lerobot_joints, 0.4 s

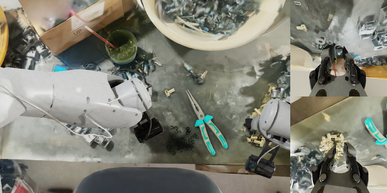R joints 25 -34 -59 -111 -125 -43 -17, 309 -303 31, 0 0 -100, 27 96 0, 22. L joints -18 -81 43 -98 54 -37 -34, 379 63 66, 21 5 -98, -51 85 -7, 19. Camera 193 -2 1144, 17 1 -98, 5 -100 0
{"right_j1.pos": 25.4, "right_j2.pos": -34.0, "right_j3.pos": -59.1, "right_j4.pos": -110.9, "right_j5.pos": -125.4, "right_j6.pos": -43.0, "right_j7.pos": -17.0, "right_grip.pos": 18, "left_j1.pos": -18.5, "left_j2.pos": -81.4, "left_j3.pos": 43.3, "left_j4.pos": -97.7, "left_j5.pos": 54.2, "left_j6.pos": -37.4, "left_j7.pos": -33.7, "left_grip.pos": 16}

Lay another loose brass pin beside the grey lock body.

{"right_j1.pos": 24.8, "right_j2.pos": -37.1, "right_j3.pos": -61.7, "right_j4.pos": -109.3, "right_j5.pos": -122.3, "right_j6.pos": -40.2, "right_j7.pos": -14.1, "right_grip.pos": 18, "left_j1.pos": -14.6, "left_j2.pos": -68.1, "left_j3.pos": 36.4, "left_j4.pos": -92.5, "left_j5.pos": 44.4, "left_j6.pos": -32.2, "left_j7.pos": -19.3, "left_grip.pos": 0}
